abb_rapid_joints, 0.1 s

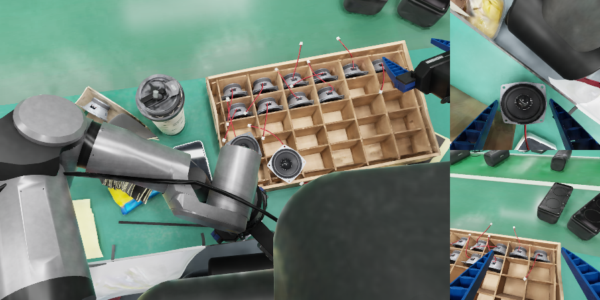R joints -2 -28 -23 -125 132 -73 75, 431 -312 226, 75 23 -62, 29 -96 -1, 101. L joints -73 34 -98 -119 -120 -63 -59, 158 29 41, -13 -12 -98, -66 75 0, 76. Camera 122 70 873, 23 -2 -97, -9 -100 0
T_ROB_R: MoveAbsJ [-1.7,-28.3,-23.2,-125.3,131.6,-73.4,74.7], vmax, fine, tool0;
T_ROB_R: g_MoveTo 101.0;
T_ROB_L: MoveAbsJ [-73.4,33.6,-98.2,-119.2,-119.6,-62.6,-59.1], vmax, fine, tool0;
T_ROB_L: g_MoveTo 76.5;

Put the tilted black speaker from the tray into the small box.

T_ROB_L: MoveAbsJ [-76.1,35.9,-95.9,-123.0,-116.4,-64.4,-59.7], vmax, fine, tool0;
